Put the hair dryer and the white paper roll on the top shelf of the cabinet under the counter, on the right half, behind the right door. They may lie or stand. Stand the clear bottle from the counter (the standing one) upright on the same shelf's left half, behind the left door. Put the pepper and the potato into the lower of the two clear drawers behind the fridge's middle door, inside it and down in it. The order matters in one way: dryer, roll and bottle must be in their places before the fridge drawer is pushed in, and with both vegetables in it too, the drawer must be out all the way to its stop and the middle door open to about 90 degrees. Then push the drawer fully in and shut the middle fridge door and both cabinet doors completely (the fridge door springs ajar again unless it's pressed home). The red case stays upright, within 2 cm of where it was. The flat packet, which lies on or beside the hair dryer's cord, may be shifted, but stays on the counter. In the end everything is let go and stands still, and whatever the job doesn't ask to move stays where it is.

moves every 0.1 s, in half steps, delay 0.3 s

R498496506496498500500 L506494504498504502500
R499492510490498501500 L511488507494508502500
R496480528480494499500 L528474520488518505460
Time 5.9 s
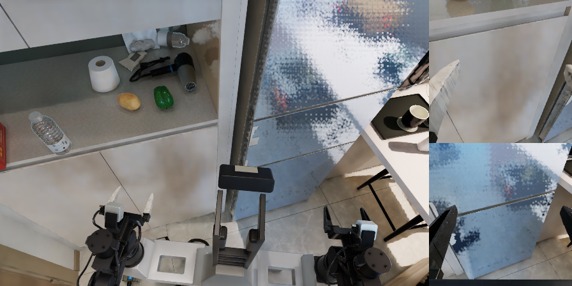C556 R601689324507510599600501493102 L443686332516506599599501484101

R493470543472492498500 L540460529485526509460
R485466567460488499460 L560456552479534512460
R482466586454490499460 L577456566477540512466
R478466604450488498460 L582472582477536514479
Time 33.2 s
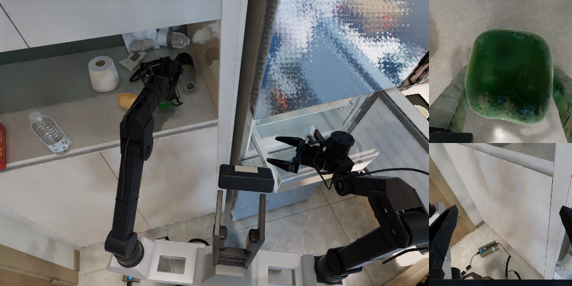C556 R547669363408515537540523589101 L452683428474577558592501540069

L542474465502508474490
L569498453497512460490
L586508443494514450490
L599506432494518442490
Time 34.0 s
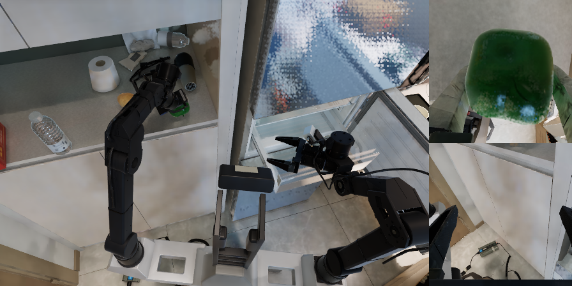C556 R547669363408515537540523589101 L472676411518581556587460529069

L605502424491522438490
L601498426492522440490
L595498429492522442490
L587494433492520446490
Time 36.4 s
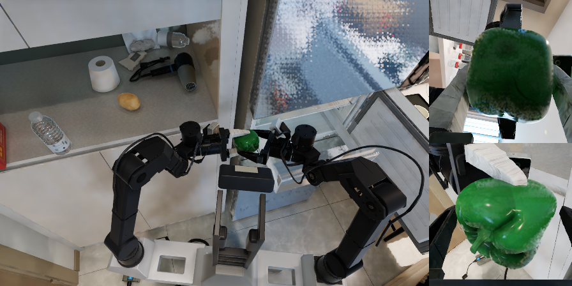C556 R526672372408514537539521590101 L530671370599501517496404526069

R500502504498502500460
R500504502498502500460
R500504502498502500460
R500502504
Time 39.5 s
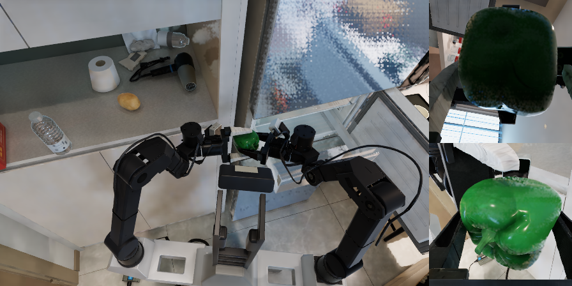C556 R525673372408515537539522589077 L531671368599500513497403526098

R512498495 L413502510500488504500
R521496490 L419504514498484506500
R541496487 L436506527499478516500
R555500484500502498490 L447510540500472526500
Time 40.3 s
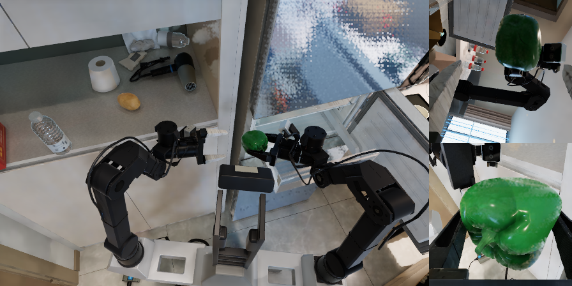C556 R533672371409515538540522589077 L510674369596514522508404527097

R588582556483526481490 L430498557499460546500
R590582555483526481490 L424494558502462550500
R590580557485528481490 L418492558500460554500
R592578557485528481490 L414490558500460554500
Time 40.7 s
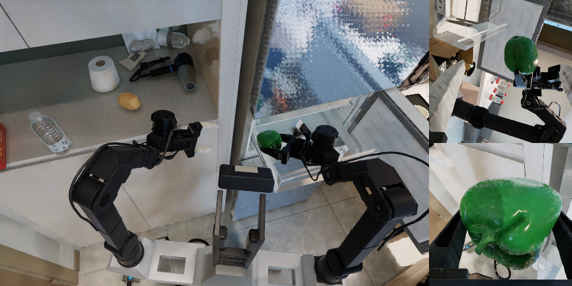C556 R548682378417527549554522581077 L501676378582540541528409531092

R592578555485526483490 L414488558500462556500
R592578555485526483490 L410492559498460556500
R594580553485526481490 L410494557496462556500
R594580551485524481490 L412490553496464558500
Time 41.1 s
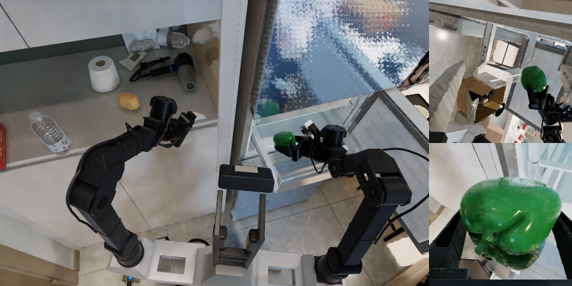C556 R566697389431542559571521567077 L486675387550565557552424540092

R594580551485524483490 L412488553498462558500
R594580551485526483490 L410488551498462558500
R596580549485526483490 L411490549496464558500
R594580547485524483490 L411490547496466558500
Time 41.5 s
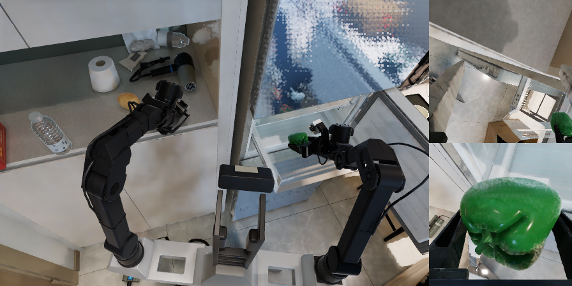C556 R584711399449555566584516552077 L470673397506578563565449556092

R594580547485524481490 L411490545498466558500
R594580545487524483490 L409490543498466556500
R581572538489520485490 L420492536498470548500
R568566531489516487490 L430494529499474540500
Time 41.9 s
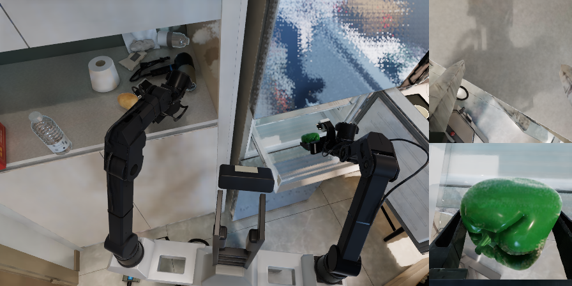C556 R603725409468567567593509535077 L454671405462572558566477572092

R538556521491508493490 L449492518500480528500
R519548517496504496490 L461492511501486520500
R505550512 L472492506503492512500
R499550510 L478494502503494508500
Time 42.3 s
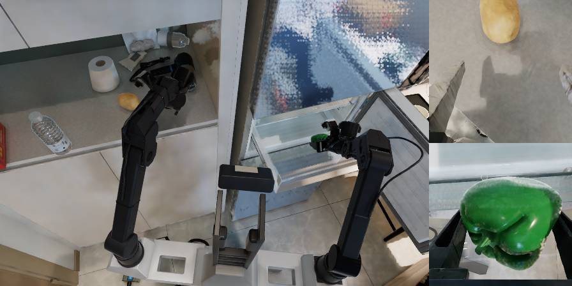C556 R618737416484574566597501522077 L442671412434558548557497582092

R497544508 L480492499502494506500
R496538506 L482492499500494506500
R494522504 L482492499500496506500
R496510502 L482494499502496506500
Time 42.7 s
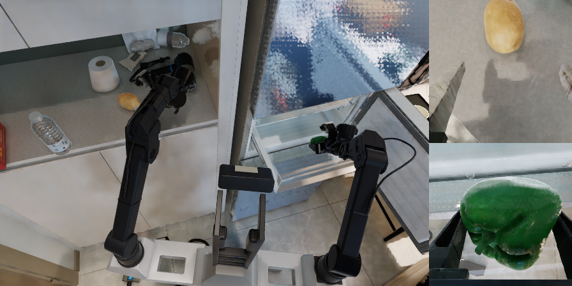C556 R620745418486575565598500521077 L440671413430555546555499584092

R496508498498500500526 L482494499500494506500
R496508498498500500526 L482492497500494504500
R496508498498500500521 L482490499502496504500
R496506498 L482494499502496506500
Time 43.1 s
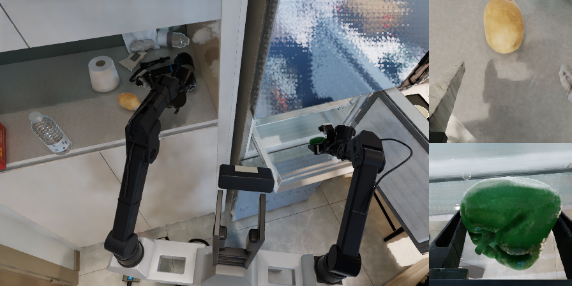C556 R620748420486574566598499521078 L440671413430555546555500584092

R498506498 L482494499502494506500
R498506498 L482492497502494506500
R498506498 L482490499502496504500
R498506498 L482492499502496504500
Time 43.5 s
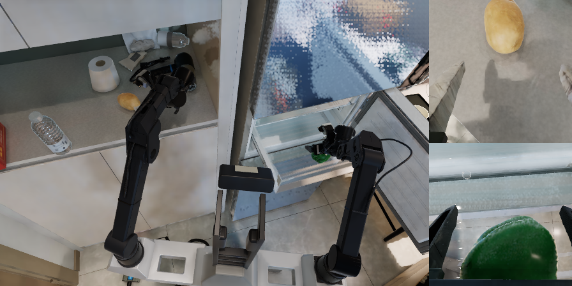C556 R619748419486574565598500521101 L440671413430555546555500584092

R498506498 L482492499502494506500
R498504498 L482492497500494506500
L484492497500496506500
L484494499502496504500
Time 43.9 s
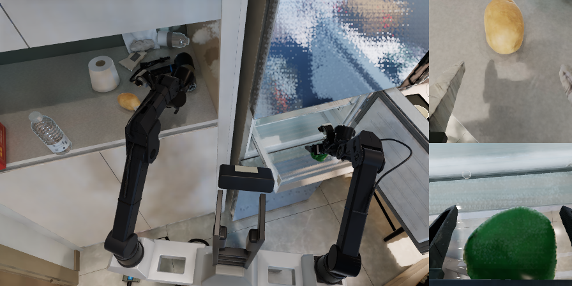C556 R619748419486574565598500521101 L440671413430555546555500584092

L484494499502496504500
L484492499502496506500
L482492499502496506500
L484492499500496506500
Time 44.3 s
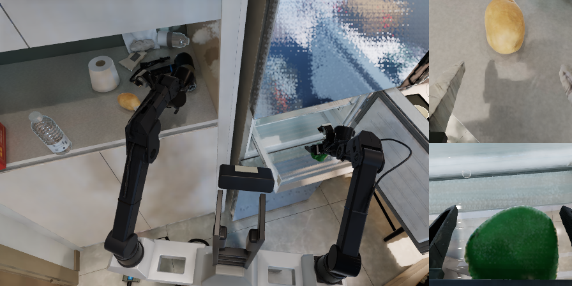C556 R619749419486575565598500521101 L440671413430555546555500584092

L484492497500494504500
L484492499502494504500
L484494501502496506500
L484496499500496506500
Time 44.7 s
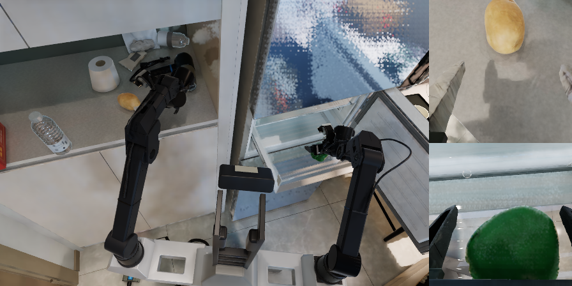C556 R619749419486575565598500521101 L440671413430555546555500584092

L484496497500496506500
L484494499500496506500
L484492499500496506500
L484492499502496504500
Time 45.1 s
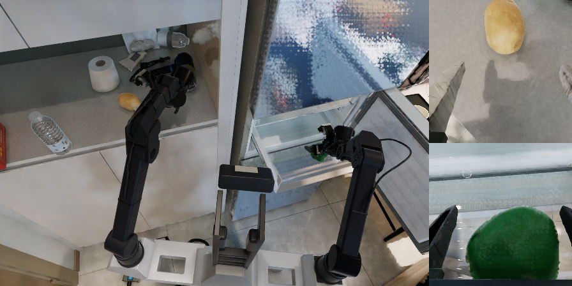C556 R619749419486575565598500521101 L440671413430555546555499584092

L484494499502496504500
L482494499500496506500
L482492497500494506500
L482492497500494506500
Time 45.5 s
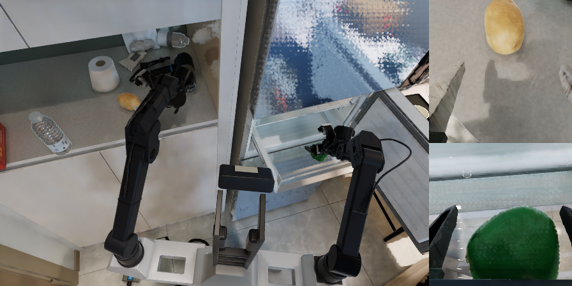C556 R619749419486575565598500521101 L440671413430555546555499584092

L484492499502496504500
L484496501500496506500
L484496499500496506500
L484494499500496506500
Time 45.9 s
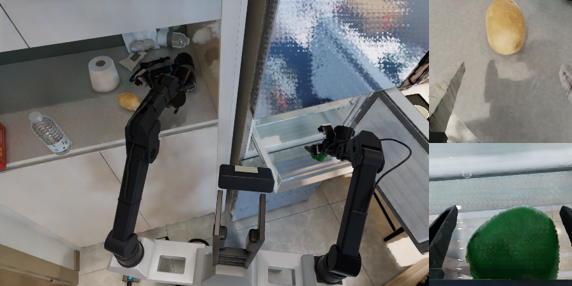C556 R619749419486575565598500521101 L440670413430555546555500584092

L484492499502496506500
R502488494 L476496502500496502500
R503478488 L470502506496496498500
R508454475 L453510514493496492500
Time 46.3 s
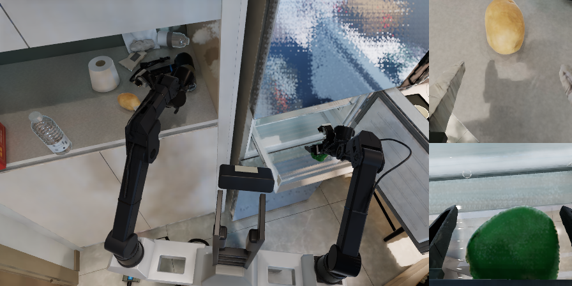C556 R619749419486575565598500521101 L440671413430555546555500584092

R511432465 L441516522493496490500
R513420461 L434528527498494496500
R509420463504498502500 L434534529500494502500
R479426463503492510500 L436542525498494504500
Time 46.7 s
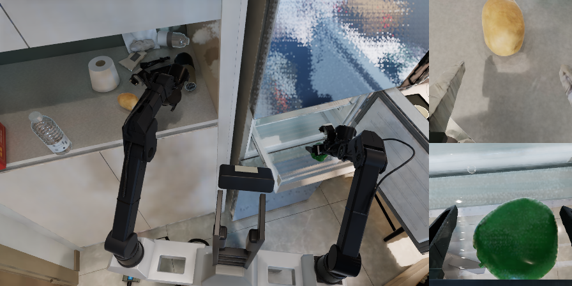C556 R619745416486575564598500521101 L437673415434561545556500583092

R455434461501488516500 L434540523498494506500
R430428455500482522500 L439534519500494506500
R412420450500478526500 L445528514500494504500
R408414449500480528500 L455520509498494504500
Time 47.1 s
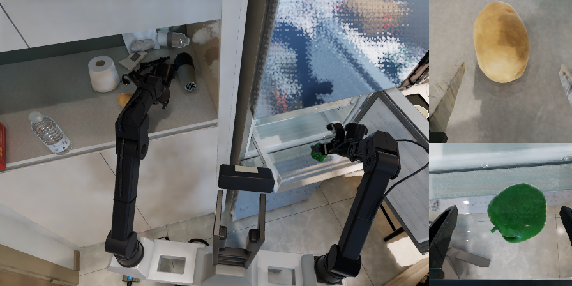C556 R618732409481574564597505524101 L428680422436563545557499582092

R408414447500480528500 L458514507500492504500
R410414445500478526500 L470510502500494504500
R410414445502478526500 L478504498498494504500
R410414445502478528500 L482498495498494504460
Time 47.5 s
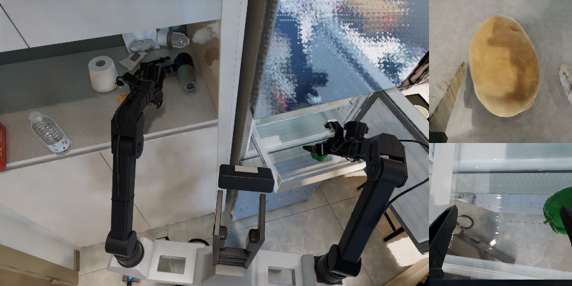C556 R601718399458569559590523537101 L422685425436562545556499583092

R409416441500476528500 L482498495498496506460
R411416440500476528500 L482496495500496506460
R411416440500478528500 L482496495500494504460
R413414440500476526500 L482496495500494504460
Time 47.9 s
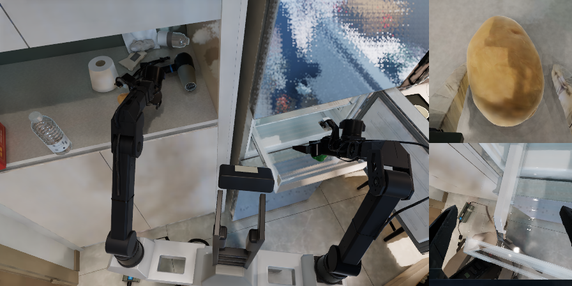C556 R582702389437559550577541549101 L421687426436563544556499583069

R413414438502474526500 L482496495498494504460
R417412440502476526500 L482496495500494504460
R419410440502474526500 L482496495500494504490
R432420447502476524500 L482496495500494504490
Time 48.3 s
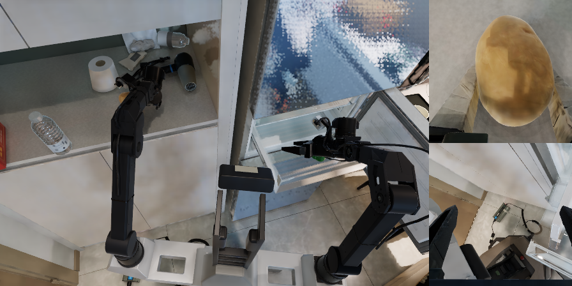C556 R565687377419546537559556558101 L421687426436563544556499583056

R445432456503480520500 L482496495500494504490
R464452471505486512500 L482496495500494504490
R476466478503490508500 L482496495500496504490
R489480489502496504500 L482496495500496506490
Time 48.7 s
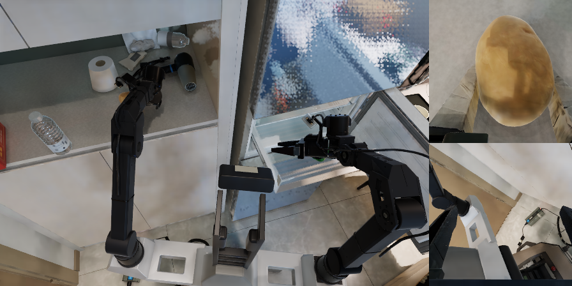C556 R550672367408531522538566564101 L421687426436563544556499583056

R496488496 L482498495500494506490
R500494498 L481496493498494504490
R500494498 L481496493498494504490
R500494498 L481496493500494504490
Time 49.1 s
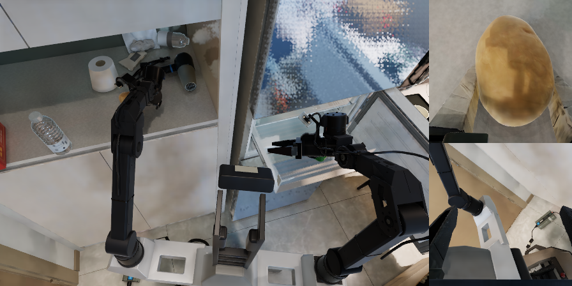C556 R546667363405527518532567567101 L421687426436563545556499583056

R500496498 L482496495500494504490
R500496498 L482496497500494506490
R500496498 L482496495500494506490
R500496498 L482496495500494504490
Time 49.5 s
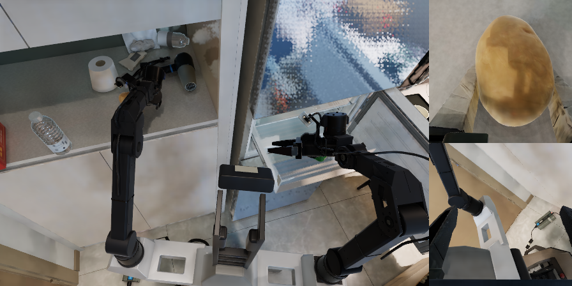C556 R546667363405527518532567567101 L421687426436563544556499583056

R500496498 L480496495500494504490
L482496495500494504490
L482496495500494506490
L482496495500494506490
L482496495500494504490
L482496495500494504490
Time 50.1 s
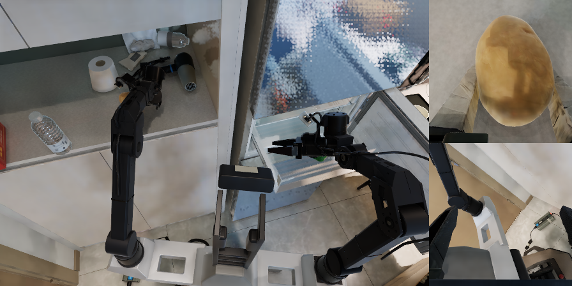C556 R546667363405527518532567568101 L421687426436563544556499583056

L482496495500496504490
L482496495500496506490
L482496495498494506490
L482496495498494504490
L482496495500494504490
L482496495500494504490
L482496495500494504490
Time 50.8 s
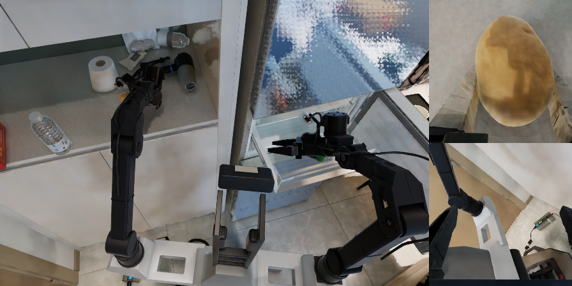C556 R546667363405527518532566568101 L421687426436563544556499583056

L482496495500494504490
L482496495500494506490
L482496495500494506490
L485486489500494504490
L487476483500494504490
L496458470498498506490
L507438463502500506490
L528440468507512510490
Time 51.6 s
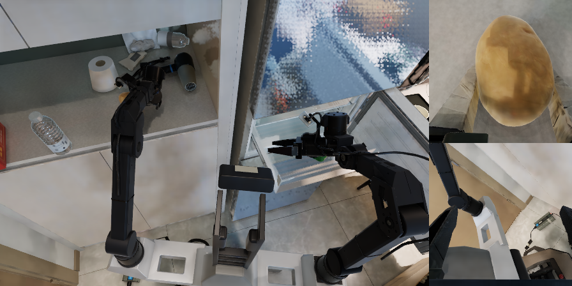C556 R546667363405527518532566568101 L421687425436563544556500583056

L540452477507524512490
L560466473507540516490
L574470470509550519490
L583472460513554519490
